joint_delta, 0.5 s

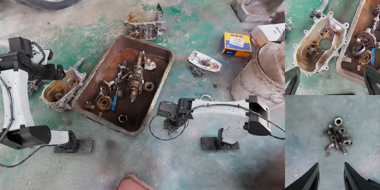R joints 73 90 64 -61 0 41, 80 -135 94, 1 4 -100, 53 -85 -3, 38. L joints 12 77 97 -85 7 11, 272 437 306, 44 -2 -90, -2 -100 2, 98. Camera -170 23 928, 47 0 -88, -2 -100 0

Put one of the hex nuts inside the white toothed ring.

R450469416569508025501
